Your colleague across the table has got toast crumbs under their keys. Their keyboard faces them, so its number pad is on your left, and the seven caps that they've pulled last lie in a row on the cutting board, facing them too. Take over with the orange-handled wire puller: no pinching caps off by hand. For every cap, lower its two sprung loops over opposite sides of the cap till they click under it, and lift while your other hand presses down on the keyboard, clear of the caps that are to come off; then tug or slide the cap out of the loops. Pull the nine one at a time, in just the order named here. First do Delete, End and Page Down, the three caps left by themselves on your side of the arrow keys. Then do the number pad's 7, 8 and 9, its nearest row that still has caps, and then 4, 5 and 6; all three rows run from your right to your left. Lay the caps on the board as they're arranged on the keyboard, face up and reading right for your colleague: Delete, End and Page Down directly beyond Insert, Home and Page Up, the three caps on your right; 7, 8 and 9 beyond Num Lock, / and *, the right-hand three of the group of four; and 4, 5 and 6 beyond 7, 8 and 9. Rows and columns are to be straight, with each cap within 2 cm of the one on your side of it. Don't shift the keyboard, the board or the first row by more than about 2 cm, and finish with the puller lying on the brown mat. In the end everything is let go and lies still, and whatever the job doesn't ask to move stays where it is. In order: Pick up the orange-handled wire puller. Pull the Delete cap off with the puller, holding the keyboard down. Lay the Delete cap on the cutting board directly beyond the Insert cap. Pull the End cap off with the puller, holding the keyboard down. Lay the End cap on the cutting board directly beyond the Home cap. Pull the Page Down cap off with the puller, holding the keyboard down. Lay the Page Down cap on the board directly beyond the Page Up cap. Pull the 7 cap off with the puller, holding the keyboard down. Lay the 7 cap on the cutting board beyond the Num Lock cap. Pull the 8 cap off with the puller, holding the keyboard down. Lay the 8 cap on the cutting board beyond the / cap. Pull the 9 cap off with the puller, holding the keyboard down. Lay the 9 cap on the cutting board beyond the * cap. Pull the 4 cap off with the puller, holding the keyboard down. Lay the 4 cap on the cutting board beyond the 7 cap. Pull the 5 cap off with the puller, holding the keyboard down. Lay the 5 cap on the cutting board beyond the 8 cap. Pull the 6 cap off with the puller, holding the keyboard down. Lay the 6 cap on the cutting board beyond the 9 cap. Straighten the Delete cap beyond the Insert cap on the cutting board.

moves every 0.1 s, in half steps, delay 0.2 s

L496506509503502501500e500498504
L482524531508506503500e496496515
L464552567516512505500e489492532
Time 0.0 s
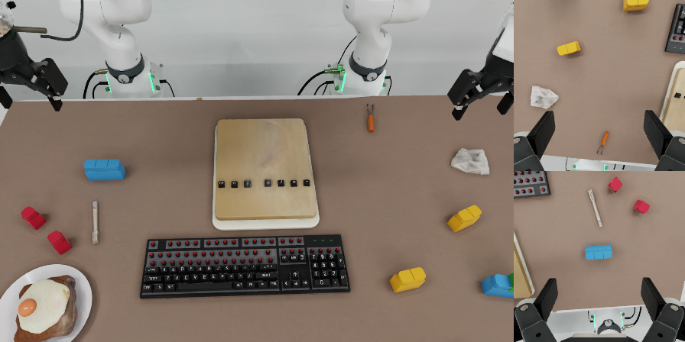C554 R400626372498600503400498504087e393576487 L603630375502600499401501484088e596577495

L444582611527520509500e480488553
L431608658536526509500e466486575
L430626699542526508500e449486595
L438642728547526505500e430488605
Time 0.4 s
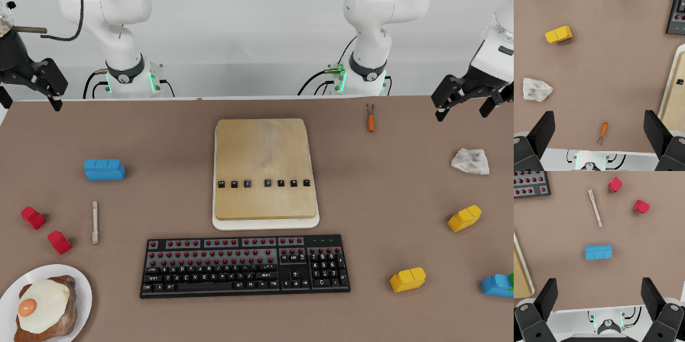C554 R400626372498600503400498504087e393576487 L594643388498599515400499494088e593576499

L463604675534518501500e438492587
L476610684535514498500e425498582
L487618697540512495500e414506574
L495630717547508496500e403512569
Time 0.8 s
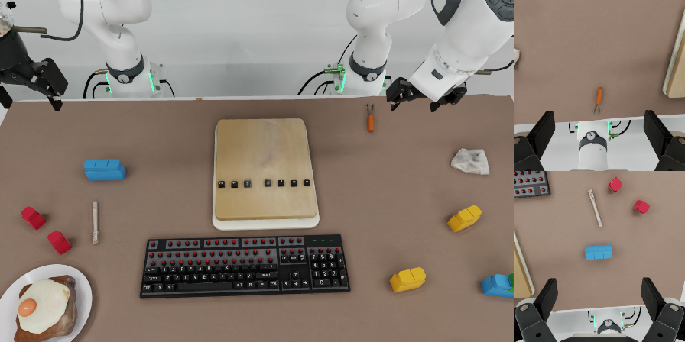C554 R400626372498600503400498504087e393576487 L586662415499593537400498504088e586576506

L507628714547504495500e398518560
L517606686539500494500e404520550
L521570635526500494500e420518542
L516532581511500495500e442514536
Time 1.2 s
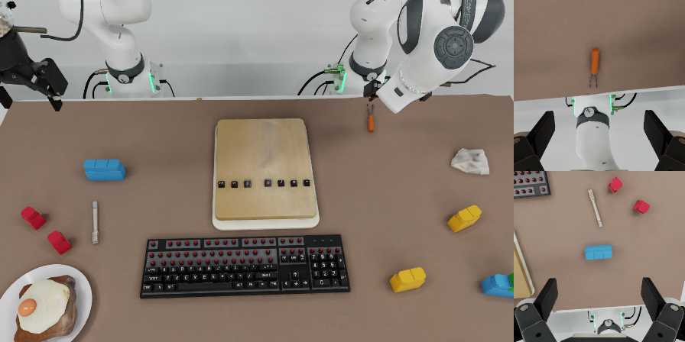C554 R400626372498600503400498504087e393576487 L585679441502582558400498506088e579576510

L511508539
L505496518
L503494510
L501494511
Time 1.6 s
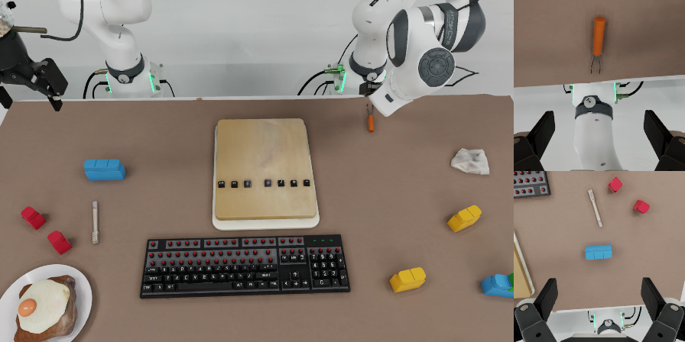C554 R400626372498600503400498504087e393576487 L587684449503578563400500506088e574577513

L501496511
L503496510
L504496509
L503496505
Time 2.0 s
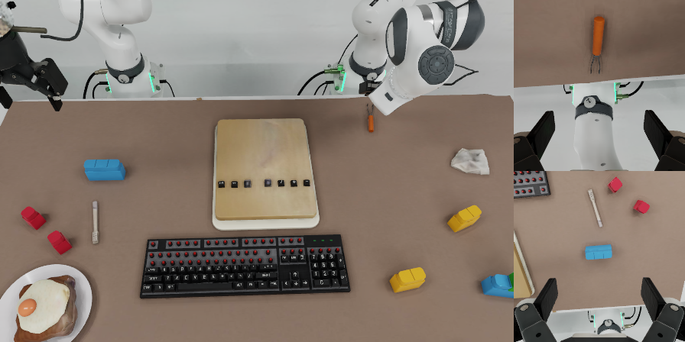C554 R400626372498600503400498504087e393576487 L587684450503578562400499506088e572578514

L502498504
hold
hold
hold
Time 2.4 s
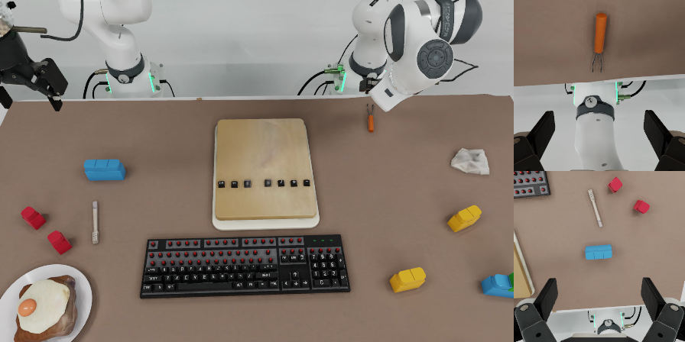C554 R400626372498600503400498504087e393576487 L588683451504579561400500506088e570578516

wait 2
L496502497
L496502497
L496502497
L498502496
L498502496
L498502496
hold
L498500496
L500498496
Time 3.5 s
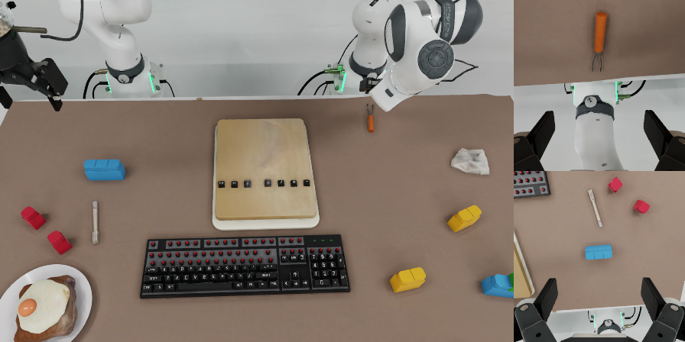C554 R400626372498600503400498504087e393576487 L587684451503579562400499506088e570578516

L500496496
L500496496
L500496496
hold
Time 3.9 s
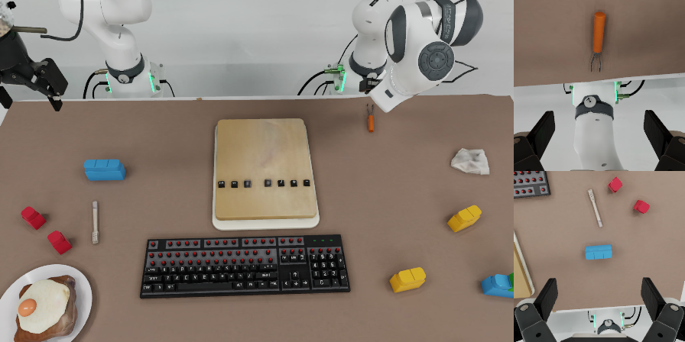C554 R400626372498600503400498504087e393576487 L587684451503579562400499506088e571578516

hold
hold
hold
hold
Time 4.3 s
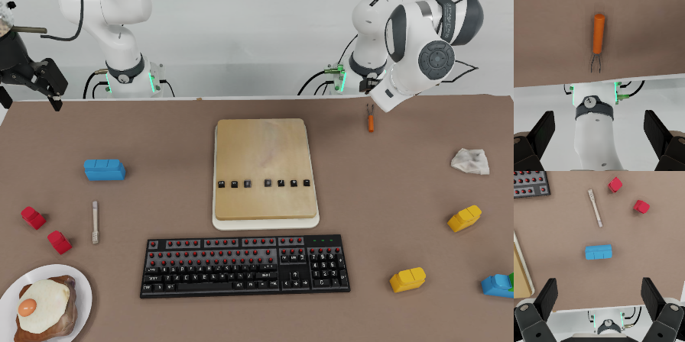C554 R400626372498600503400498504087e393576487 L587684450503579561400499507088e571578513

L504526500502502499500e505498484
L507584501503508496500e512498456
L507636501501514497500e521498431
L506646508502516499500e527498428
L506604513503512501500e525496447
L507556510503506501500
L511522504
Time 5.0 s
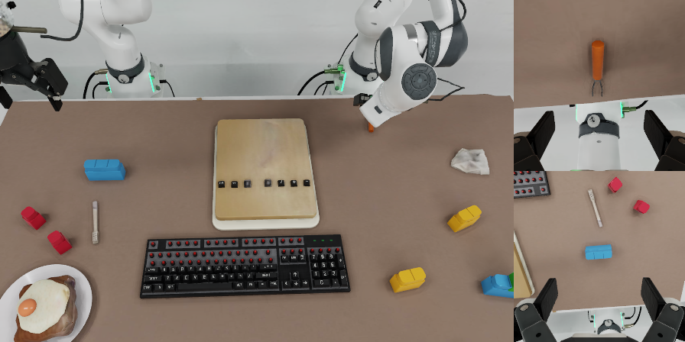C554 R400626372498600503400498504087e393576487 L586701451507578562401498513088e573578508

L513512500
L513508498497502495500
L513508498497502495500
L510508502
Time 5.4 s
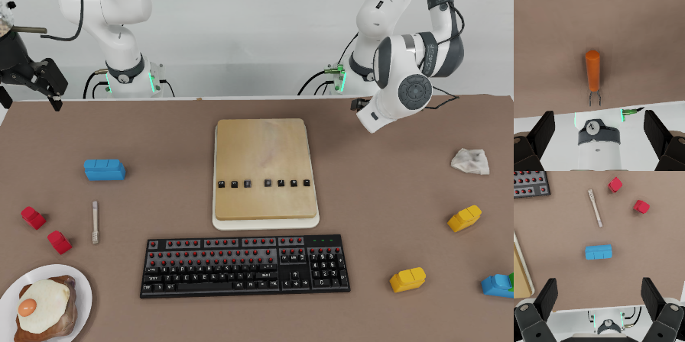C554 R400626372498600503400498504087e393576487 L587702451506578562401497513088e575578505

L508508503
L506506504
L504504504
L502502504
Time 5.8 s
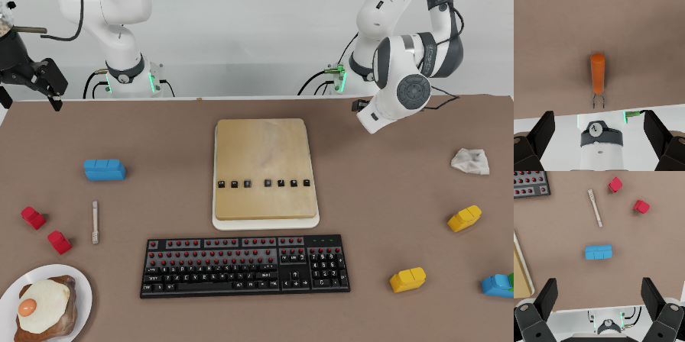C554 R400626372498600503400498504087e393576487 L588703451508578562401499514088e575578505

hold
hold
hold
hold
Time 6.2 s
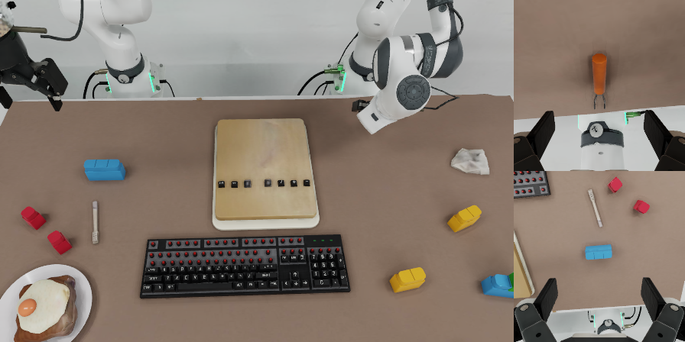C554 R400626372498600503400498504087e393576487 L588703451508578562401499514088e575578505

L499504498499500498460
L499508498499500498460
L500512496500502500460
L499516494500502500468
L496518491501500502483
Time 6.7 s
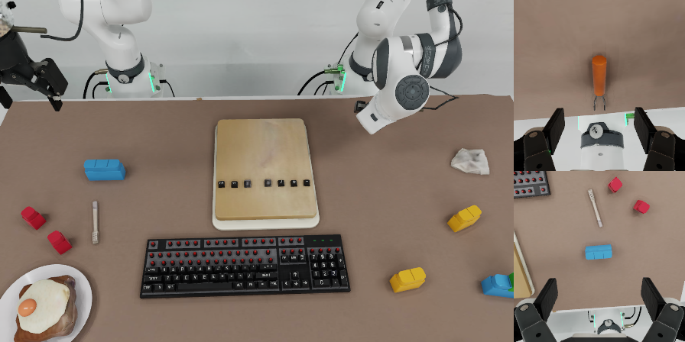C554 R400626372498600503400498504087e393576487 L588704451510579561401501515052e575578505

L492520488502500504493
L491516491
L489516492501498506500
L489516492501498506500
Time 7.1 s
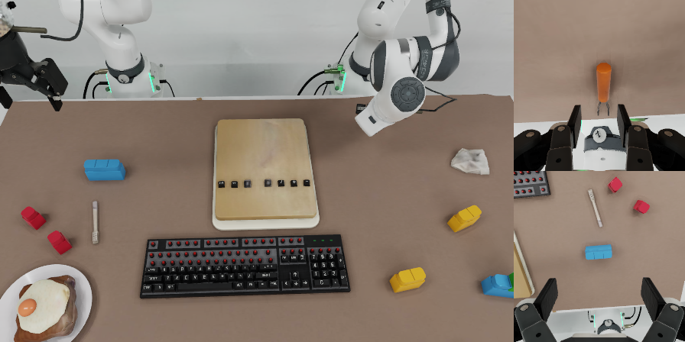C554 R400626372498600503400498504087e393576487 L589706450512579560401503516039e576578503

L490516494
L491518496
L490520498
L490520498503498505500
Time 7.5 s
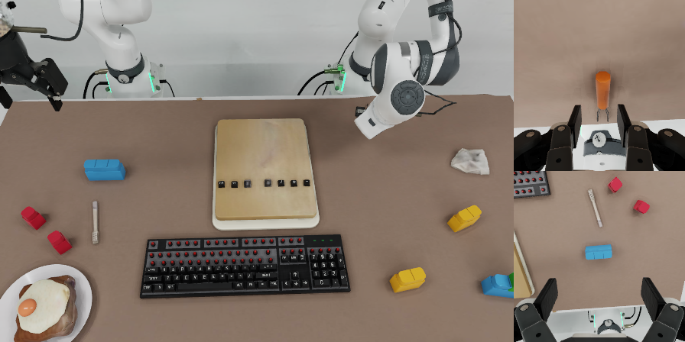C554 R400626372498600503400498504087e393576487 L588708449511579560401502516039e579577501

L491522500503498505500
L491522500503498505500
L490522498503498505500
L488522499503498505500
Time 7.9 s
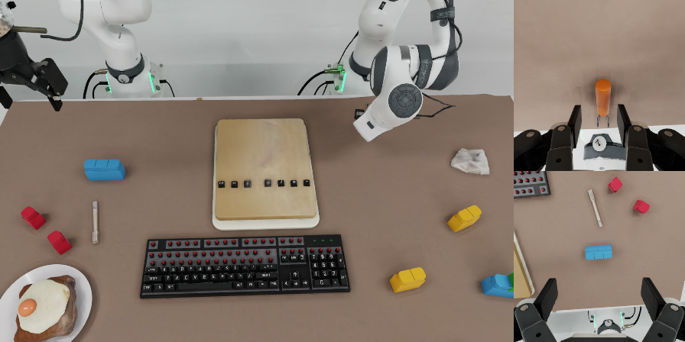C554 R400626372498600503400498504087e393576487 L588711449512579560401502516039e582577499

L488522499504498507500
L488522499504498507500
L488522499504496507500
L488522499502496508500
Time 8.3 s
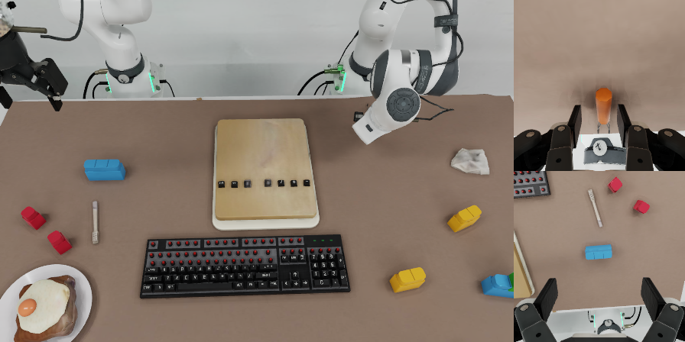C554 R400626372498600503400498504087e393576487 L589713449512579560401503516039e588577496

L488522499501496506500e557506471
L500500500500500500500
hold
L500498500
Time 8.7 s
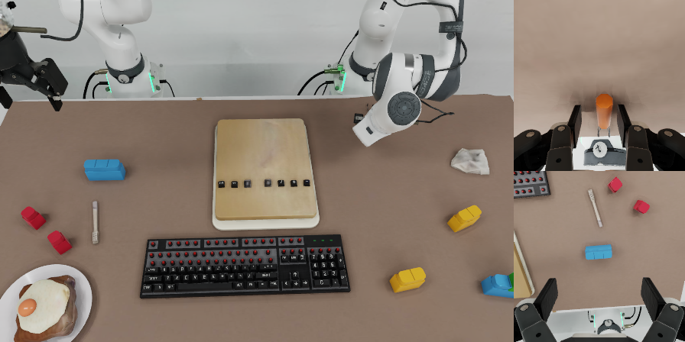C554 R400626372498600503400498504087e393576487 L589714449511578561401502516039e592577494

L500496500
hold
L500496500500500500460
L500496500500500500460
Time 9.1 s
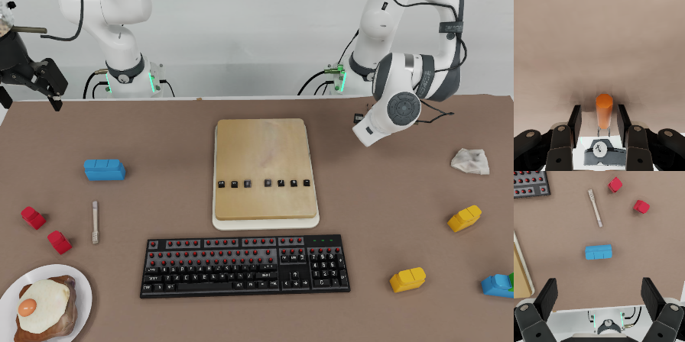C554 R400626372498600503400498504087e393576487 L589714449511578561401502516039e592577494

L502496499500500500462
L507498501500500500477
L507498501500498500486
L507498501500500500486
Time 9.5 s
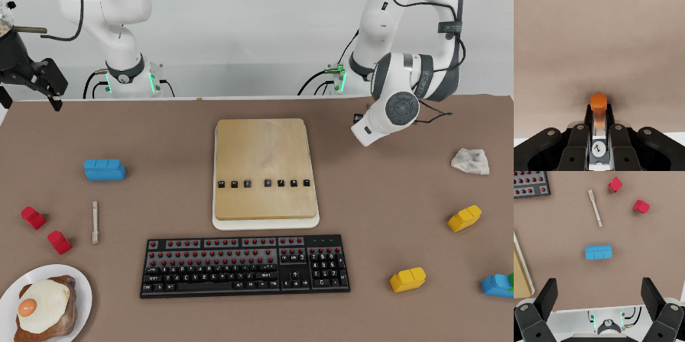C554 R400626372498600503400498504087e393576487 L588714449511578561401501516014e592577494

L505498502500500500486
L503498501
hold
hold
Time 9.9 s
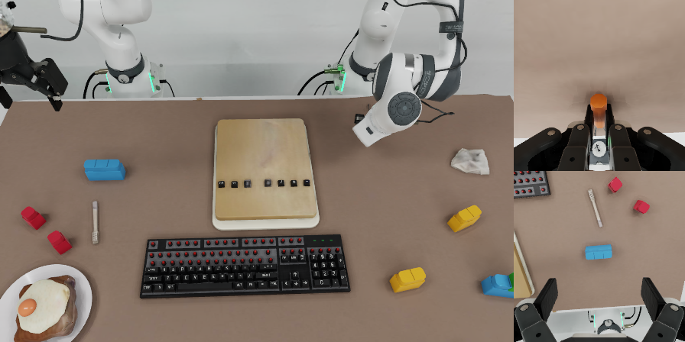C554 R400626372498600503400498504087e393576487 L589714449511578561401502515013e591577494

hold
hold
hold
hold
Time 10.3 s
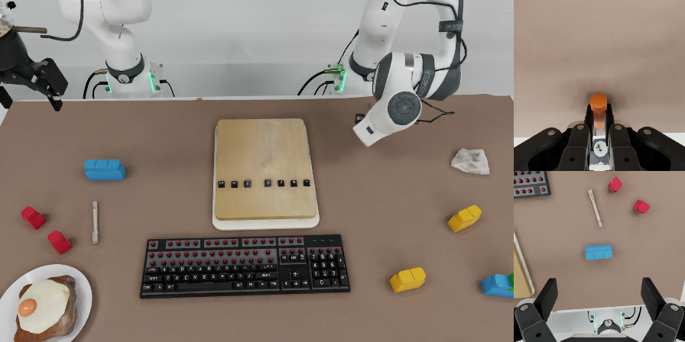C554 R400626372498600503400498504087e393576487 L589713449512578561401502516013e591577494

L496500502
hold
hold
hold
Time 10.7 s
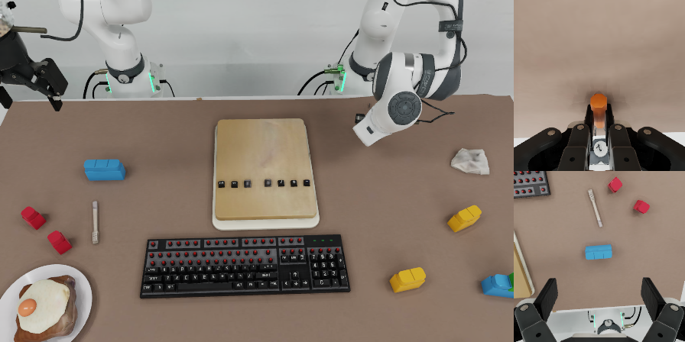C554 R400626372498600503400498504087e393576487 L589714449511578561401501516013e591577495

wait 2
L492494493501502502490e511500495
L476474474505510506490e548504480
L458440443504516512490e603512469
L451394402498520519490e664522465
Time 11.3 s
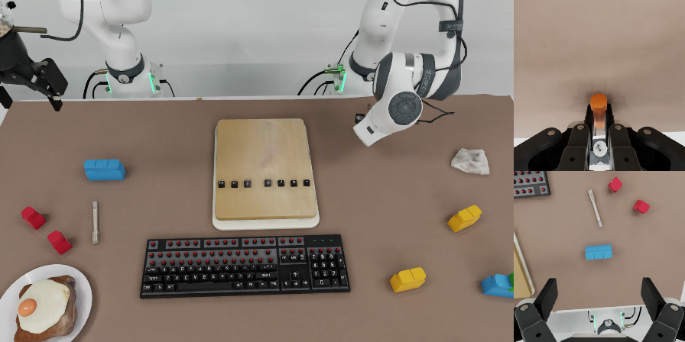C554 R400626372498600503400498504087e393576487 L588712448512578561402501518013e593577494

L461350365488516524490e719534473
L485326349476504528490e746544491
L506344369471492528490e732546502
L514392412479486524490e685542508
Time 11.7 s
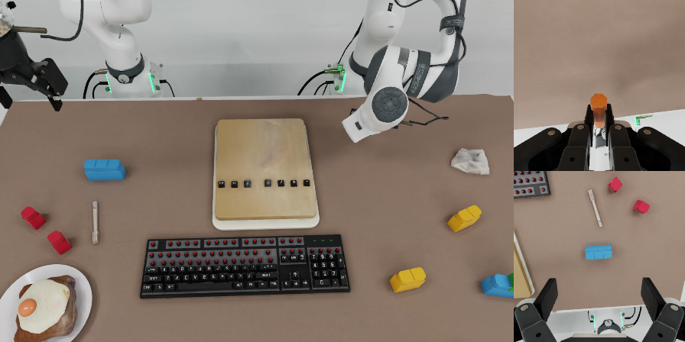C554 R400626372498600503400498504087e393576487 L583695434518580557405498533013e604579493

L514440453485486519490
L509470478491488509490
L507480483492492502490
L510482484493494499490
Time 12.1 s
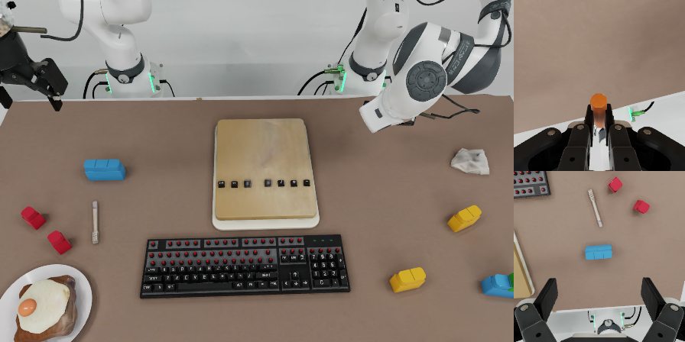C554 R400626372498600503400498504087e393576487 L583687428507584554405490529013e619581492

L512482483492494497490
L511482486493494499490
L508484489495494503490
L504488491498494505490
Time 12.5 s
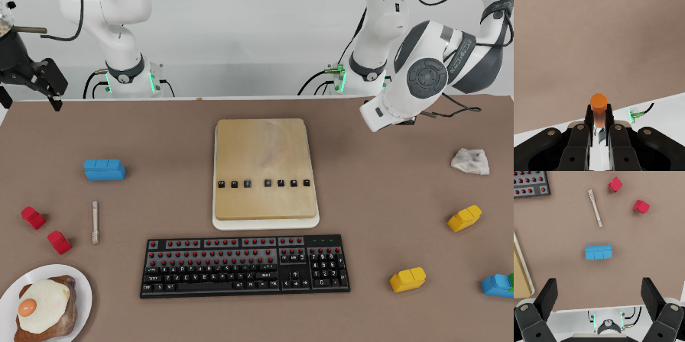C554 R400626372498600503400498504087e393576487 L584685426510585551404494529013e622582493

L500494496499496507490
hold
hold
L496502502
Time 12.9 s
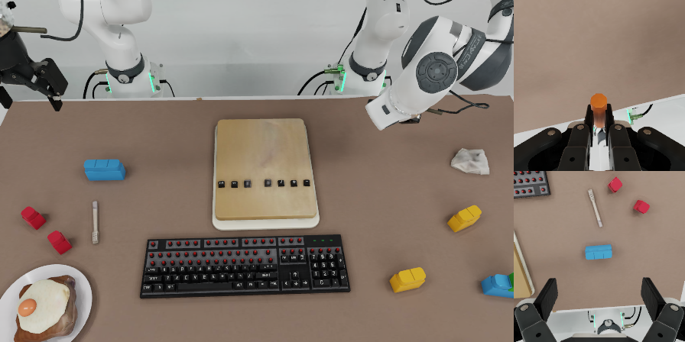C554 R400626372498600503400498504087e393576487 L585684425506586551404491526013e626584493

L499504503
L501504502
L501504502
L501504502
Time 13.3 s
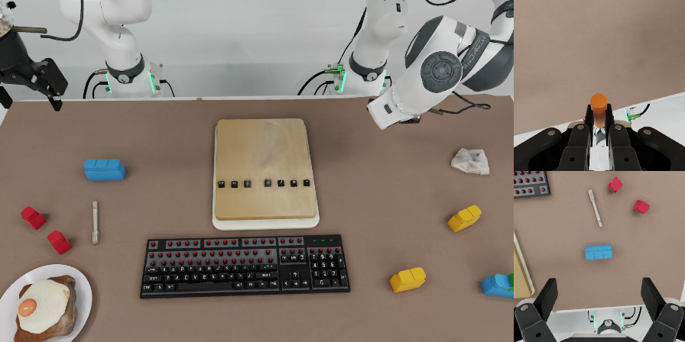C554 R400626372498600503400498504087e393576487 L584684426505586551404490527013e627584493

L501504502
hold
hold
hold
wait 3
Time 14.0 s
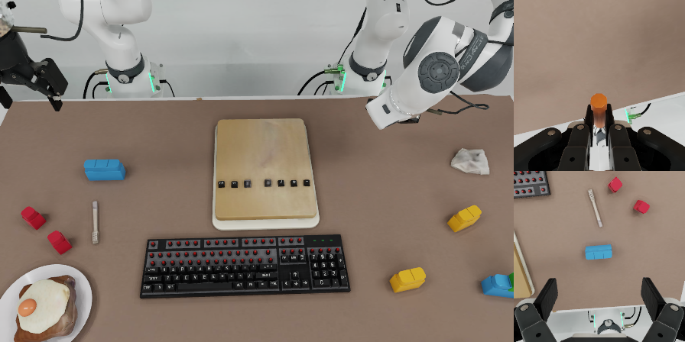C554 R400626372498600503400498504087e393576487 L584684426506586551404491527013e626584493

hold
L497500495499502503490e499500498
L494500487497506513490e513506498
L490502476494512523490e530514496
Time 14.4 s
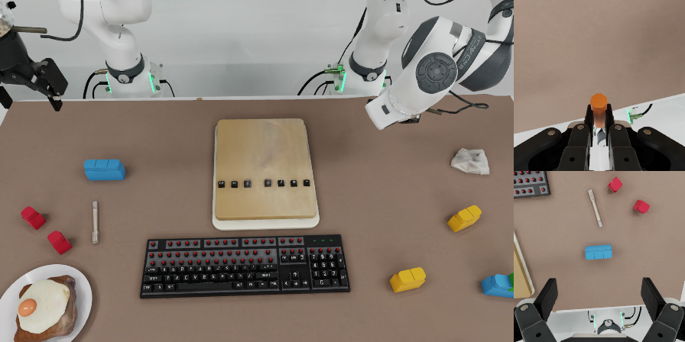C554 R400626372498600503400498504087e393576487 L585684426508586551404493527013e625584493

L487502462489522537490e550524497
L484500450486528552490e576538495
L480498438481534565490e603556495
L478494428477540574490e627576494
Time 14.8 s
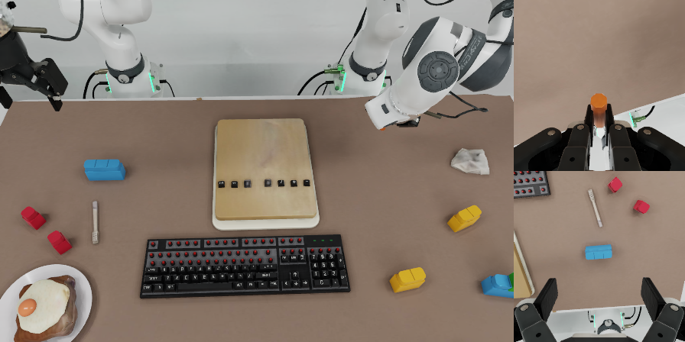C554 R400626372498600503400498504087e393576487 L584685422504588547408485536013e627585493

L474492421471544584490e648594495
L469488417466546589490e658612494
L468486413461548591490e661628495
L469482411455548592490e655642496
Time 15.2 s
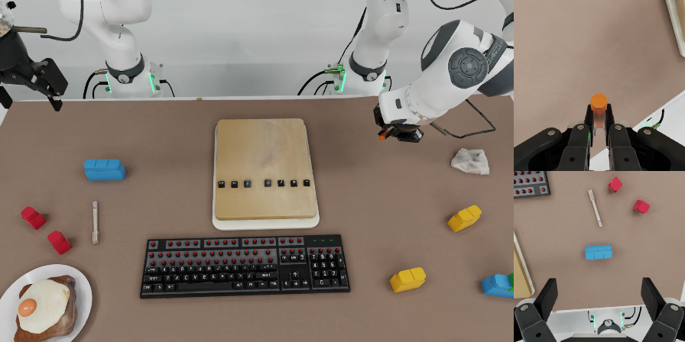C554 R400626372498600503400498504087e393576487 L582685409483593534431464562013e639592493

L468480409449546590490e647652498
L470478410446544588490e635660497
L474476412443540582490e620664498
L480474416442536576490e606666498
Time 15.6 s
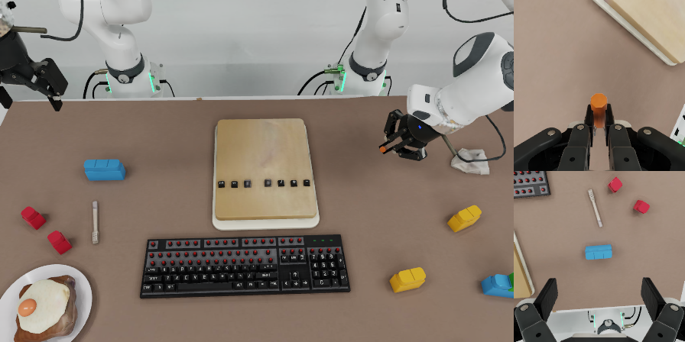C554 R400626372498600503400498504087e393576487 L579684395456588519464463586013e655606492

L483474421443532569490e591662499
L486474428446526563490e576656500
L489476434449520555490e563646500
L492478444456514547490e549630500
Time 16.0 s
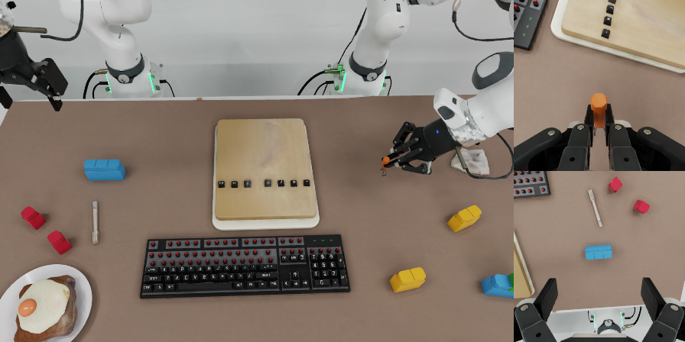C554 R400626372498600503400498504087e393576487 L578683384435576506488482598013e665622492

L493480454464510540490e538612501
L495480467476506532490e528590502
L495482478485504523490e521568501
L498484483491502518490
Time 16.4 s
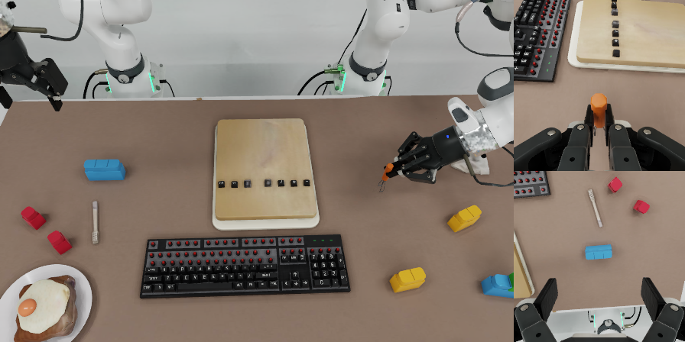C554 R400626372498600503400498504087e393576487 L577682379426567499495496600013e669631492

L498486487494500514490
L498486487495500512490
L498488487495500512490
L498488487495500512490
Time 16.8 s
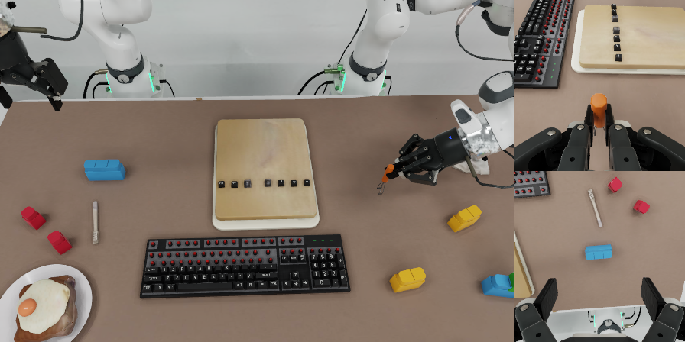C554 R400626372498600503400498504087e393576487 L577682379425566499496497600013e670634492

L497488490496500513490
L495490494497500513490
L494492496498500510490
L495494498499500507490
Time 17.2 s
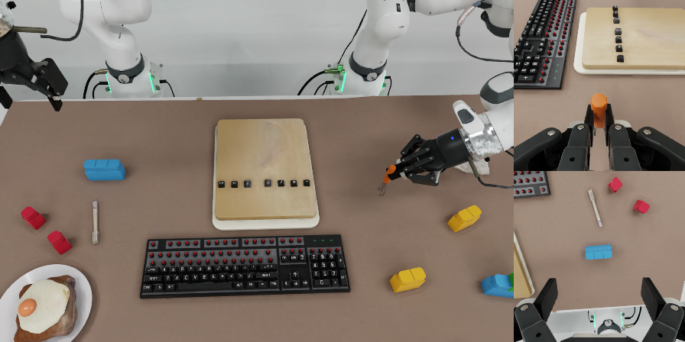C554 R400626372498600503400498504087e393576487 L578681378423564497496499600013e671636492

L496496500
hold
hold
hold
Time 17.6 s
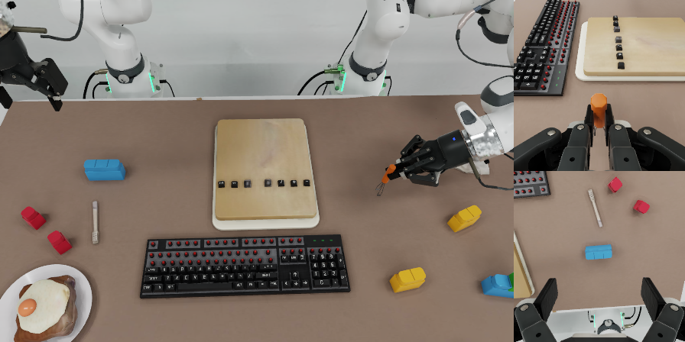C554 R400626372498600503400498504087e393576487 L577680377420560497496500600013e672640492

hold
L503504501
L503506501
L503506501
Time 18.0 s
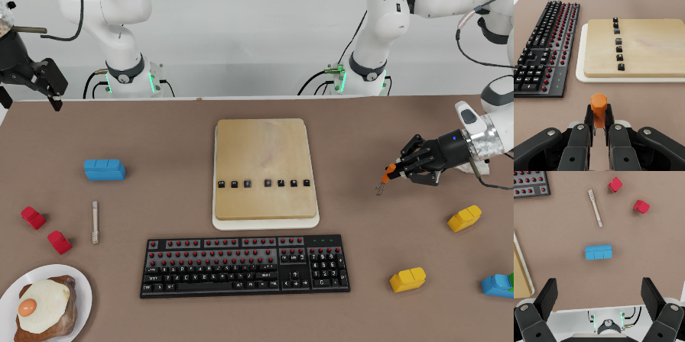C554 R400626372498600503400498504087e393576487 L576679377420560497496500600013e672640492

L503506501
L503506501
L503506501
L503506501
L503504501
L503504501
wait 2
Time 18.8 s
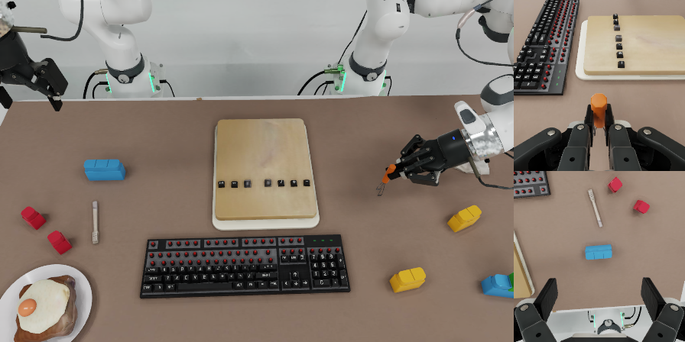C554 R400626372498600503400498504087e393576487 L577680377421562497496500600013e672639492

hold
hold
L498496501
L498496501
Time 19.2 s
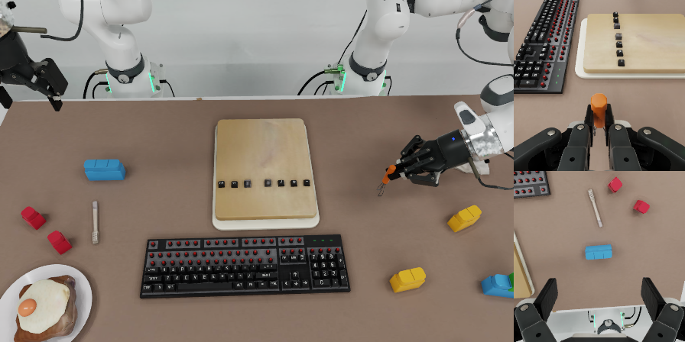C554 R400626372498600503400498504087e393576487 L577681377422562497496500600013e671639491

L495494498
L492492497
L477484485
L460478473
L438472457
L424470446
L430476450
L431480447
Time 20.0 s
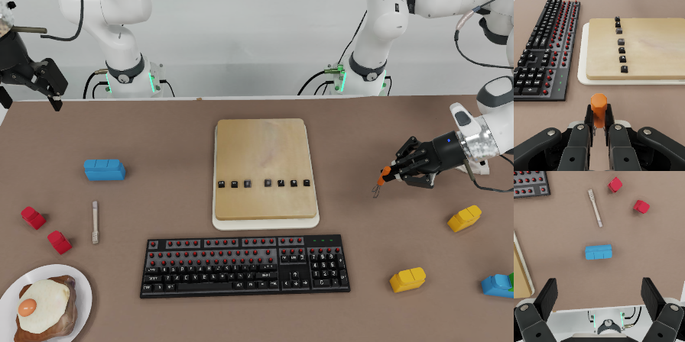C554 R400626372498600503400498504087e393576487 L569678373421561498497500600013e669638485

L432486445
L443492448
L439498446
L436500443
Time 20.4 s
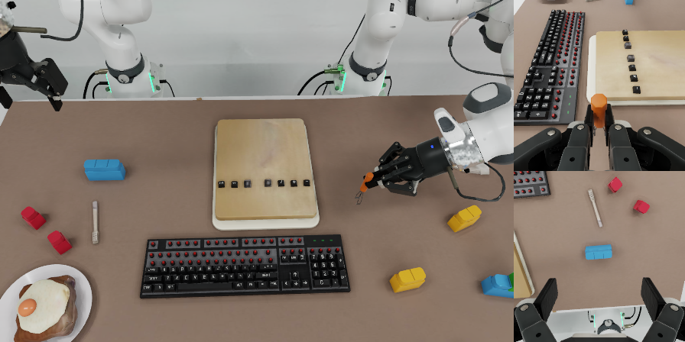C554 R400626372498600503400498504087e393576487 L559676367421561498498500600013e664638476

L440502447
L436502443
L433502442
L439502446
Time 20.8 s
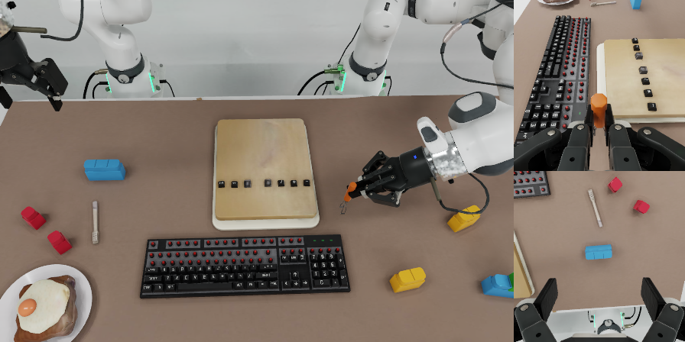C554 R400626372498600503400498504087e393576487 L547675359421561498498500600013e657637466

L436502443
L434502439
L443504444
L437504442503494496490
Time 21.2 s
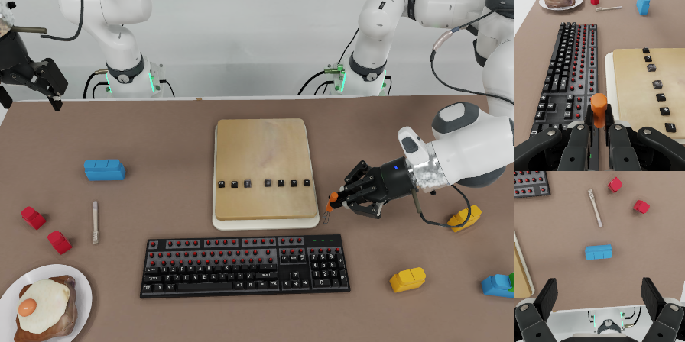C554 R400626372498600503400498504087e393576487 L536675352421561498498500600013e649637457

L435506438504494498490
L443506444
L443510444
L449514447
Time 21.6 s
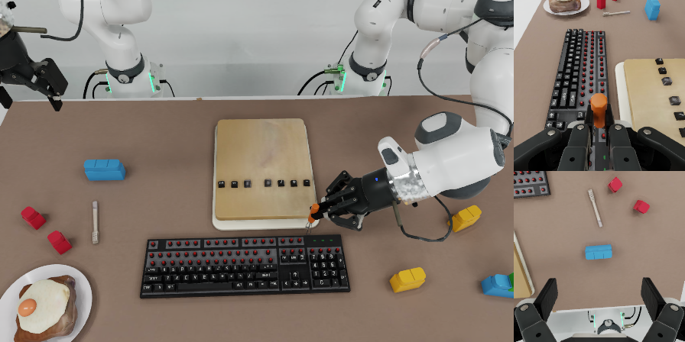C554 R400626372498600503400498504087e393576487 L527675346421561498497500600013e641637451

L456516453
L467522461
L475528468
L486528476
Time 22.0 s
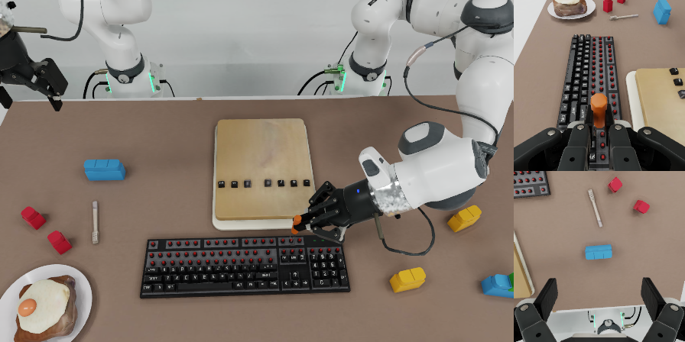C554 R400626372498600503400498504087e393576487 L519676340421561497497501600013e633638445

L494530483
L499532489
L503532492
L501534493
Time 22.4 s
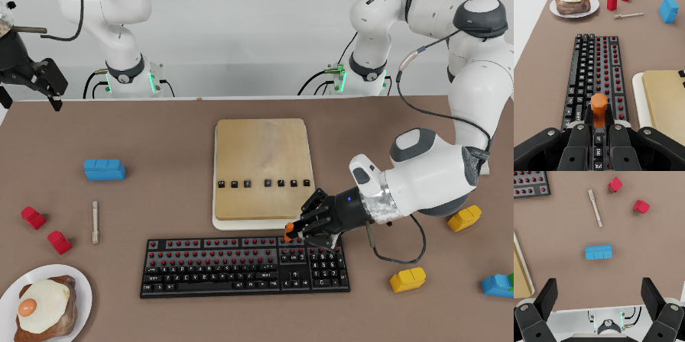C554 R400626372498600503400498504087e393576487 L517678337422562497496500600013e629638443

L499534494
L497530495
L496528496
L496526496
